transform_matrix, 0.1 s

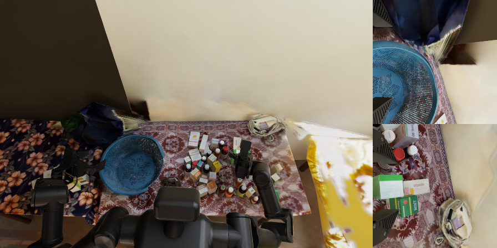R 481 -329 170, 69 -11 -72, -17 -99 0, 78. L 375 447 249, 75 -30 -59, -39 -92 -1, 108. Camera -114 -42 1305, 57 3 -82, 6 -100 1
right matrix: 0.707 -0.166 0.688 0.481 -0.122 -0.986 -0.113 -0.329 0.697 -0.004 -0.717 0.170; gripper: 0.078
left matrix: 0.541 -0.385 0.748 0.375 -0.235 -0.923 -0.305 0.447 0.808 -0.011 -0.590 0.249; gripper: 0.108

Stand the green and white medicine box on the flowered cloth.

right matrix: 0.706 -0.167 0.689 0.487 -0.120 -0.986 -0.115 -0.330 0.698 -0.002 -0.716 0.142
